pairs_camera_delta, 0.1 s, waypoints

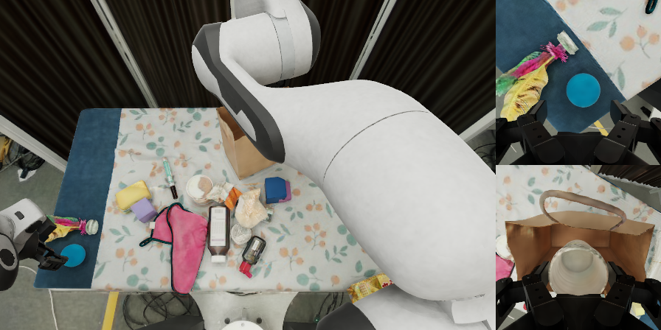R 30 -148 705, 3 41 91, 89 -43 16, 67. L -496 216 762, 2 39 92, 77 58 -26, 77. Camera 887, -2 -39 -92

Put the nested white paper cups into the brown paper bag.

R: position x=+2 y=+23 z=+52 rotation rx=+0.9 ry=+0.1 rz=+0.8 grip=-1 | L: position x=+8 y=+8 z=+13 rotation rx=-0.5 ry=-3.2 rz=-7.5
